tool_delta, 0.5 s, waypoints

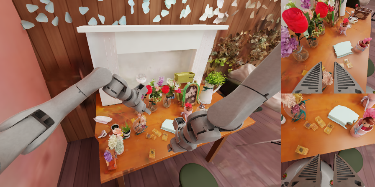R 179 585 354, -3 94 34, 99 -2 14, 42. L 39 487 549, 42 79 44, 70 2 -71, 37. Base. Camera 681, 0 54 84, 100 0 0

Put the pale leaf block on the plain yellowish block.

R514608483512492467501 L464594576513499481505 B500500498
